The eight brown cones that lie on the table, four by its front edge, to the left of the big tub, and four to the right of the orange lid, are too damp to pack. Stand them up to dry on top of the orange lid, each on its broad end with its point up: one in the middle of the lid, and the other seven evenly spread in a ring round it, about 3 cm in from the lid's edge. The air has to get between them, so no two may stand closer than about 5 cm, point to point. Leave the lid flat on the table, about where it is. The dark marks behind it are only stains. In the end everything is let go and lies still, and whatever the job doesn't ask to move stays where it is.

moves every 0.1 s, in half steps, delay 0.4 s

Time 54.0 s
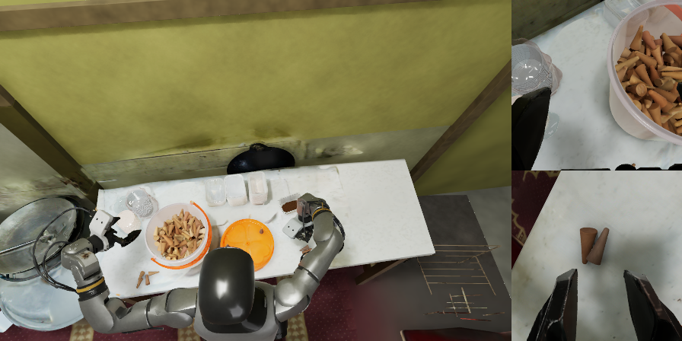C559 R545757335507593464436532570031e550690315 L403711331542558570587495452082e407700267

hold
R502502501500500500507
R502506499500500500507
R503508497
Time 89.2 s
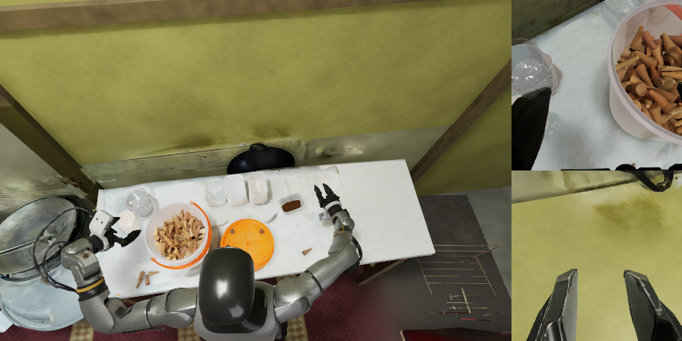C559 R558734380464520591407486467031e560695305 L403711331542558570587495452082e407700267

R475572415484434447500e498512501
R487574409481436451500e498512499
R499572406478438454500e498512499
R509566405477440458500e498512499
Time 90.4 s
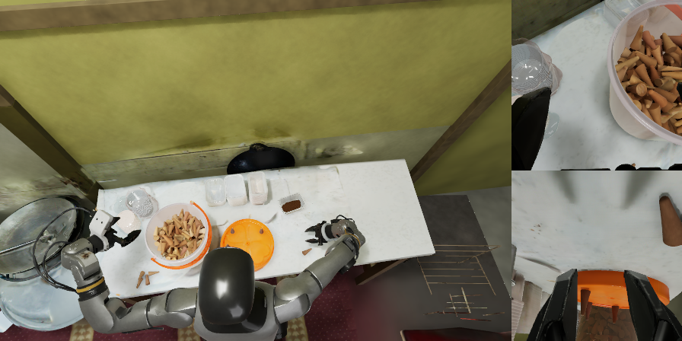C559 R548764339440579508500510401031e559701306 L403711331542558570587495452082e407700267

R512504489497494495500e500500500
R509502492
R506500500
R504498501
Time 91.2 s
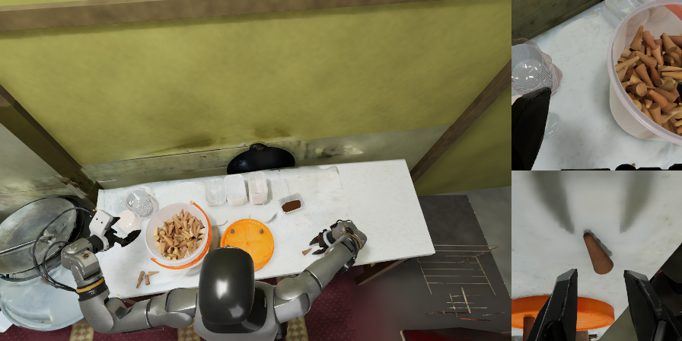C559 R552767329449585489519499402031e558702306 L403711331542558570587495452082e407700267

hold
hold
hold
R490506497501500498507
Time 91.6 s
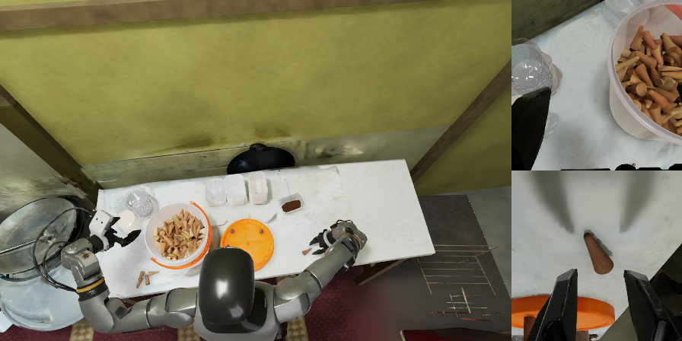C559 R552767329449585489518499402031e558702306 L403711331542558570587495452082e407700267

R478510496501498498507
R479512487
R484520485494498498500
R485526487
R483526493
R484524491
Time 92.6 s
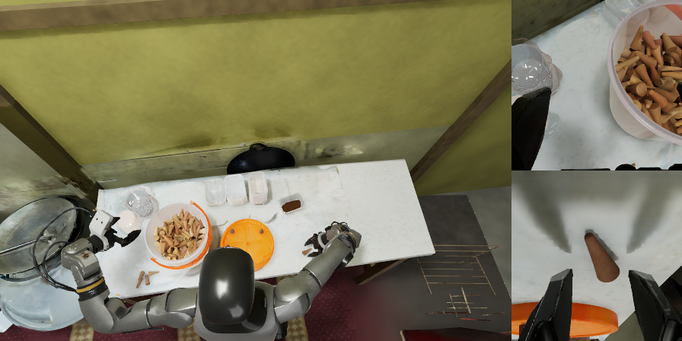C559 R548771329449586490518500402037e557700308 L403711331542558570587495452082e407700267

R495506496501498498495
R497506495499498498495
R497504495499498498495
R497504495498496499495
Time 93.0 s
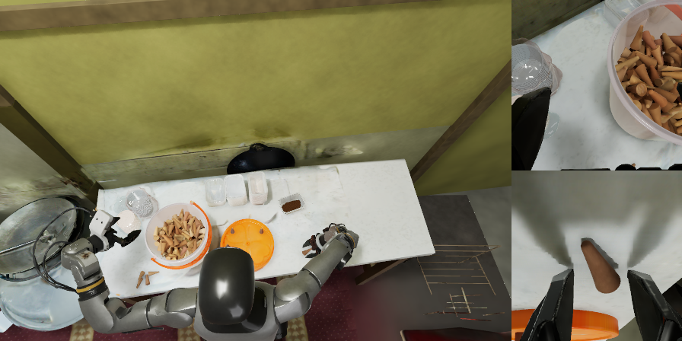C559 R547774328449585490518499402034e556702308 L403711331542558570587495452082e407700267

R497502495500498500495
R497502495498498499495
R497502497500498500495
R499502498498498499495
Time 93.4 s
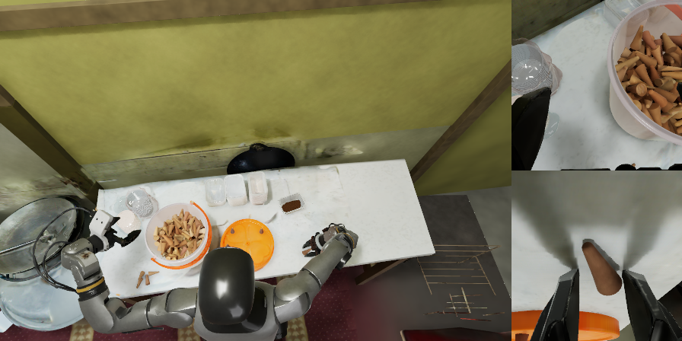C559 R546774328449585490518499402027e556702308 L403711331542558570587495452082e407700267

R499500498500498500495
R499500498500500500495
R501502498500500500495
R501500498500500500495
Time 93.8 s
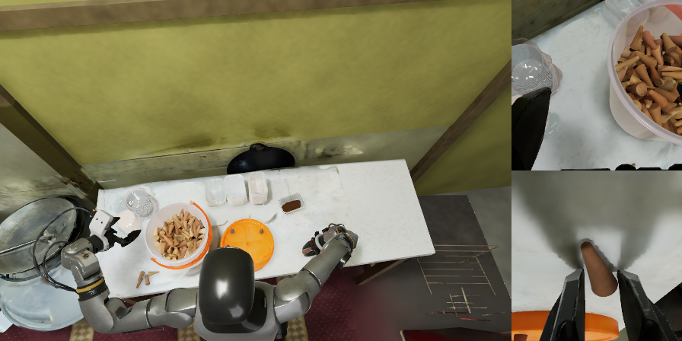C559 R546774328449585490518499402021e556703308 L403711331542558570587495452082e407700267

R501500498500500500495
R501500498501500498508
R502472501498500501500
R502472501
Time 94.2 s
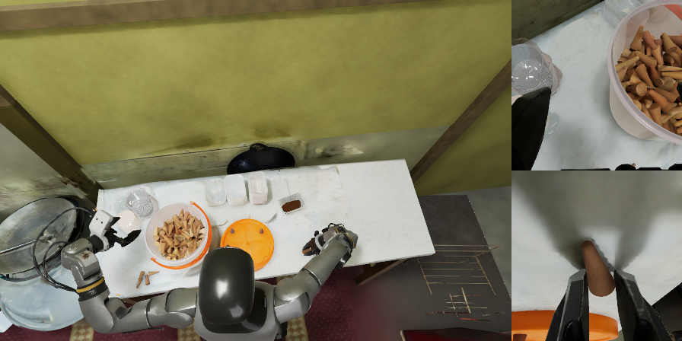C559 R546774328449585490519500402017e556703309 L403711331542558570587495452082e407700267

R499480502
R498496501
R501496504
R500494506
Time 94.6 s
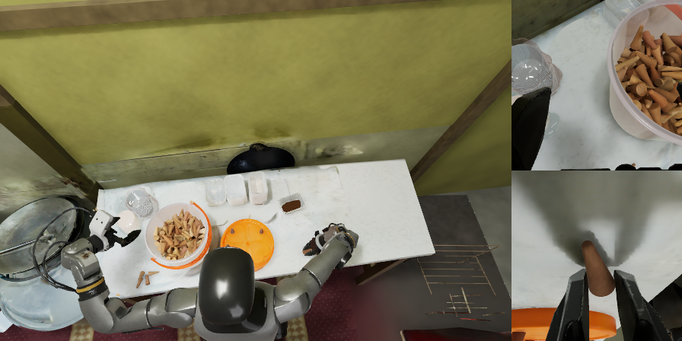C559 R547772328449585489519498402017e556702309 L403711331542558570587495452082e407700267

R500494506
R500496506
hold
hold
R501474504499500502500
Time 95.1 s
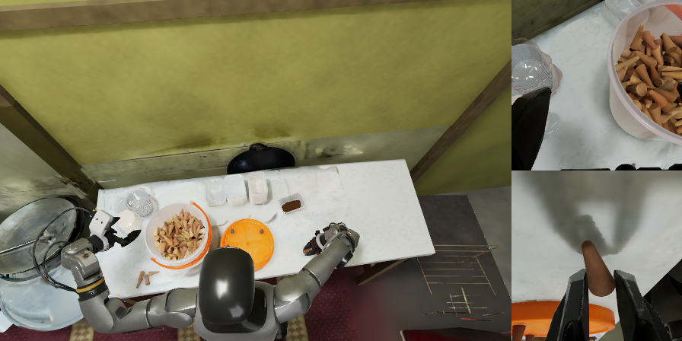C559 R546771328448585488519497402017e557700309 L403711331542558570587495452082e407700267

R501474504
R498484499
R495500494
hold
hold
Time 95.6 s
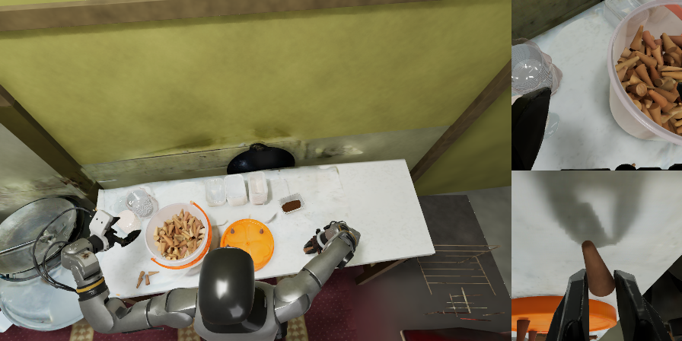C559 R547769329448585489519498402017e557699309 L403711331542558570587495452082e407700267

hold
R496500501501502502500e500502500
R483500508502506509500e500502500
R466498517506514516500e501506498
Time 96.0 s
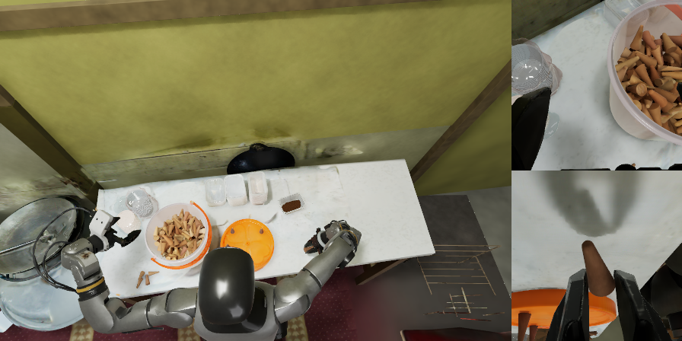C559 R547768328448584488519497402017e557697308 L403711331542558570587495452082e407700267

R447494532509524528500e501508498
R430488540508532536500e501510496
R422480552508542544500e501514496
R413470562508550550500e501514496
R415462569506558556500e502516494
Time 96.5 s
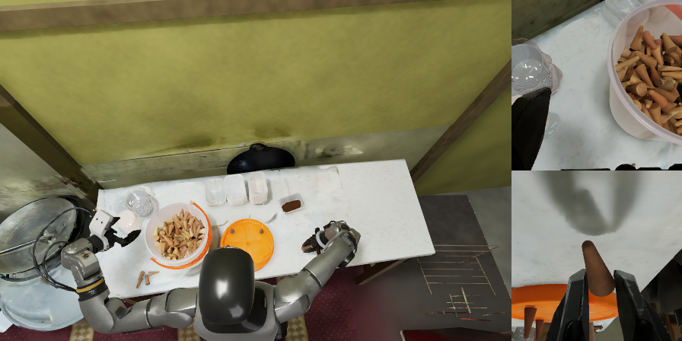C559 R543767330443581491515500401017e557698308 L403711331542558570587495452082e407700267

R418452574502562563500e502518494
R429446579497568568500e500522492
R438440582489572572500e500522492
R451438579484572575500e500520492
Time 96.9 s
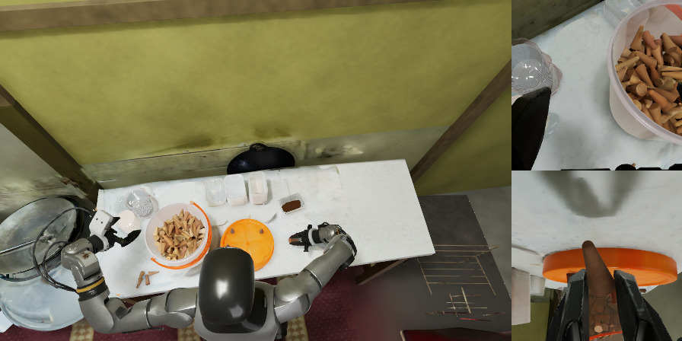C559 R530764338424565511489504401017e558700307 L403711331542558570587495452082e407700267

R465440575477572577500e501520490
R478444568470572581500e501520490
R484452560463568583500e501520488
R488462549457562583500e501520488
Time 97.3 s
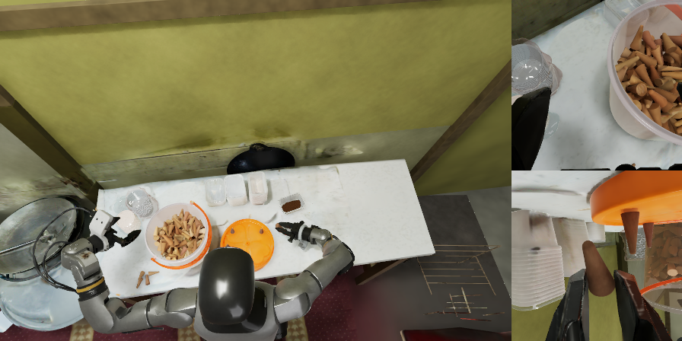C559 R519756350417535543451488414017e558703306 L403711331542558570587495452082e407700267

R489468538454556584500e502518486
R484472526452548584500e502518486
R476476516450540583500e503518484
R469476505451530581500e505516485
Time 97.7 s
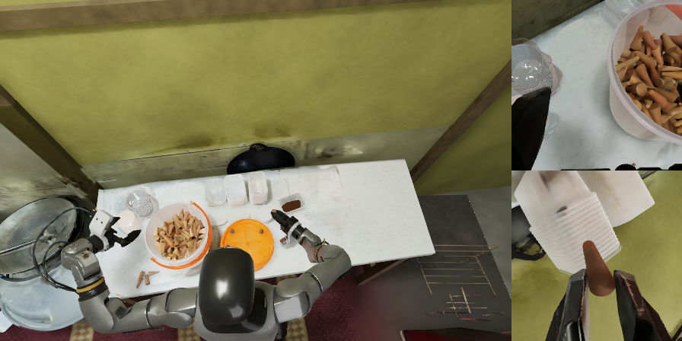C559 R516749361433512573433448447017e559707304 L403711331542558570587495452082e407700267

R461472499451522579500e505514485
R454468493454516576500e503514484
R450462487459510574500e502512486
R449456483465506569500e502512486
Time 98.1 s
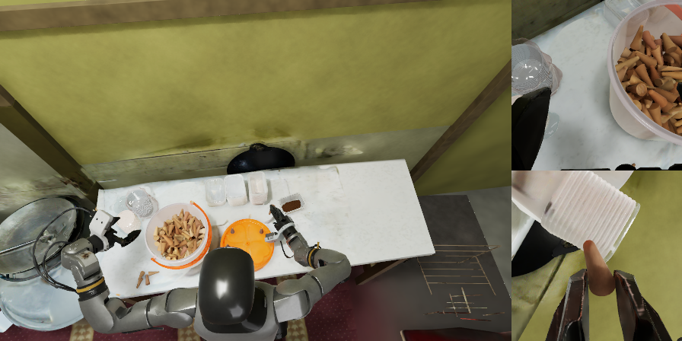C559 R515747365453510588457411487017e559710301 L403711331542558570587495452082e407700267

R449454481469500562500e502510486
R452454479473498555500e501510488
R456452481479496548500e501508490
R461456482484494541500e500506492
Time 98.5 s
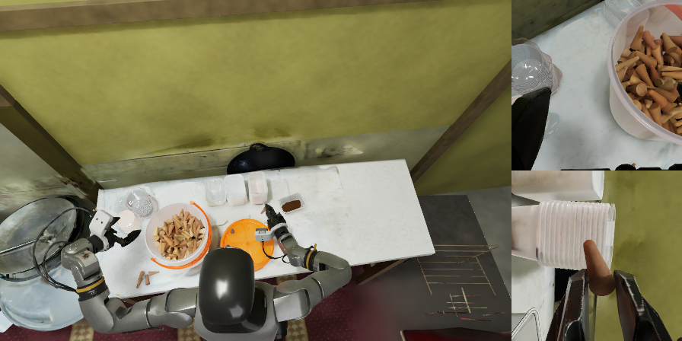C559 R509744363458517589497402517017e560712298 L403711331542558570587495452082e407700267

R469462485490494533500e502506492
R478468489496496522500e500504494
R485476494499498512500e499504498
R488480497502498509500
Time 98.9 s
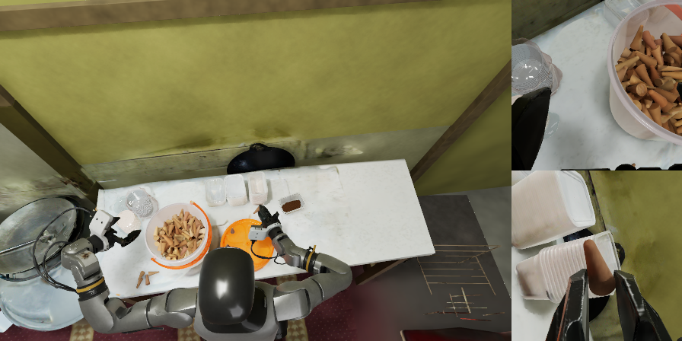C559 R502740360454519587525409534017e560713296 L403711331542558570587495452082e407700267

R492486498502498507500
R492484498502498507500
R494486498503500505500
R494488498
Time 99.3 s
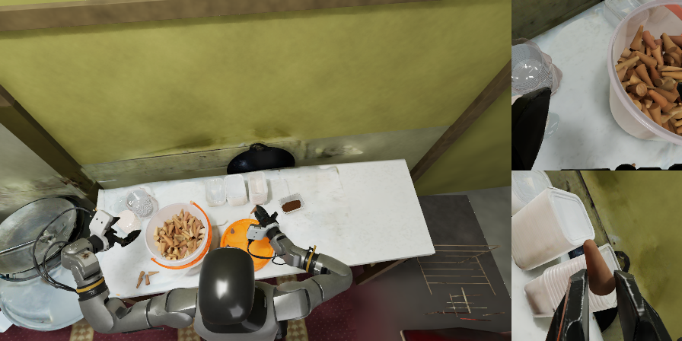C559 R500737358451519585533414538017e561714296 L403711331542558570587495452082e407700267

R496494499
R498496499
hold
hold
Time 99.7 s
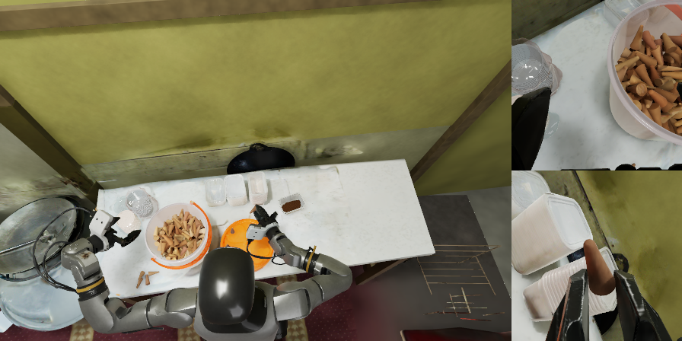C559 R499736358450517585535414538017e560714295 L403711331542558570587495452082e407700267

R499508498493500504500e499504496
R496532486475504515500e496518486
R490564470451508531500e491536472
R483584453429510548500e485548458
R478588439417514561500e481554444
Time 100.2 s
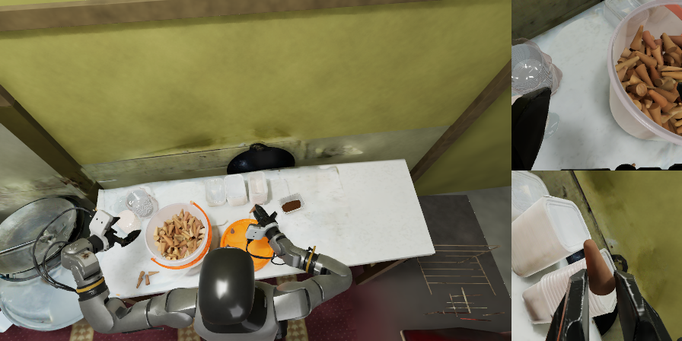C559 R499735358450517585535414537017e560714295 L403711331542558570587495452082e407700267

R475580430413518568500e476552432
R473562429418518572500e473546427
R475540436430518569500e474536432
R481522451445516559500e477524443
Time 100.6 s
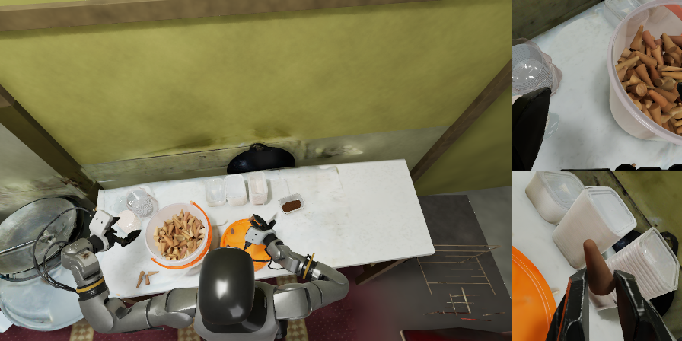C559 R497745353450530581550434556017e559720291 L403711331542558570587495452082e407700267

R486508469465512542500e484514464
R490502485483504522500e492506483
R492500491493500508500
R492502491494498505500
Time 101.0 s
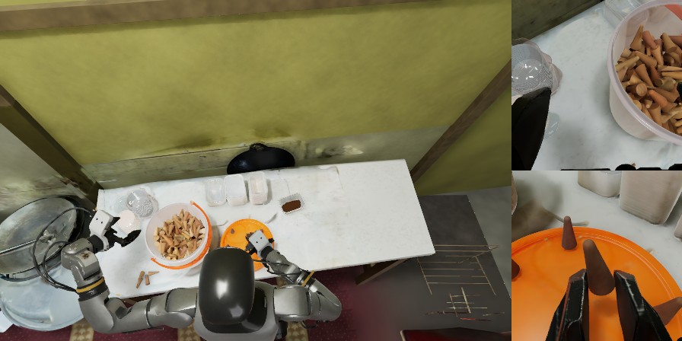C559 R493758339442546567575499566017e554729277 L403711331542558570587495452082e407700267

R491504489495498503500
R491504489
R490502491
R492502491
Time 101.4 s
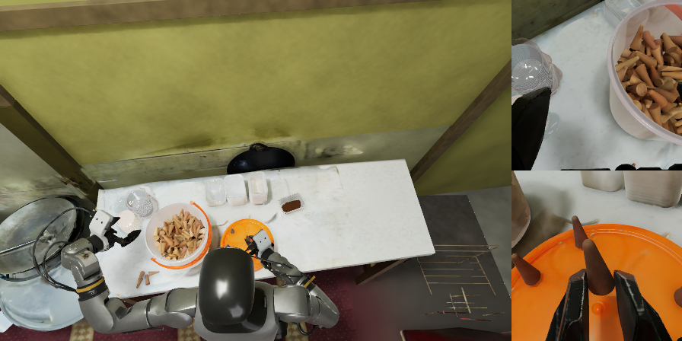C559 R492758337439545565577515562017e552730273 L403711331542558570587495452082e407700267

R494502492
R497500495
hold
hold
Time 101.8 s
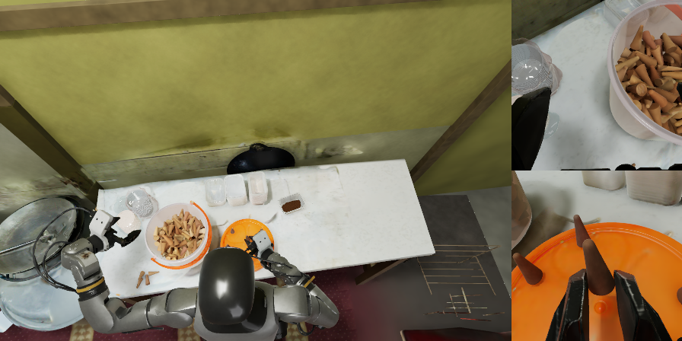C559 R492759337439546565577516562017e552731273 L403711331542558570587495452082e407700267

hold
hold
R497512503
R496524507
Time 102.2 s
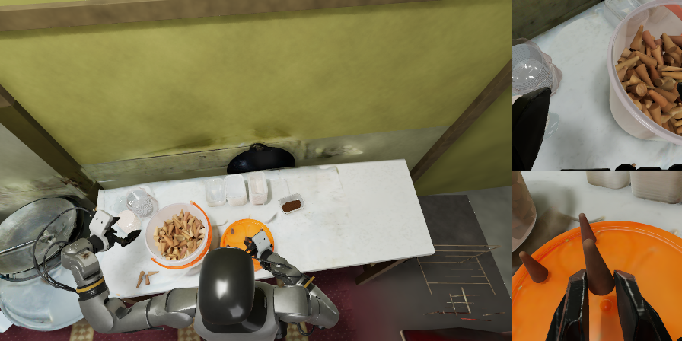C559 R491759336438546564576517562017e552731273 L403711331542558570587495452082e407700267

R495530511503500497500
R500526506
R502522501
R503520497
R501520496
R501516496
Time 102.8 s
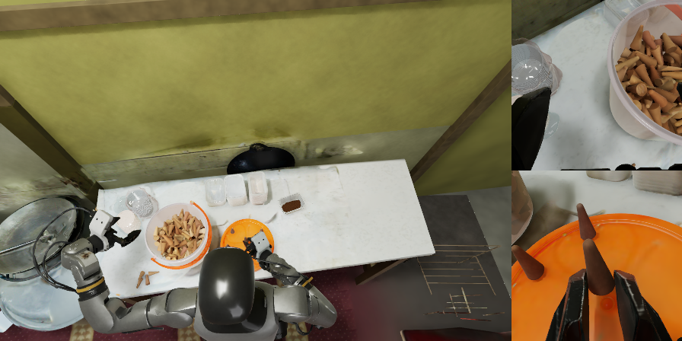C559 R490762336438546564577517562017e551732273 L403711331542558570587495452082e407700267

R501512498
R501510498
R501508498
R502506499
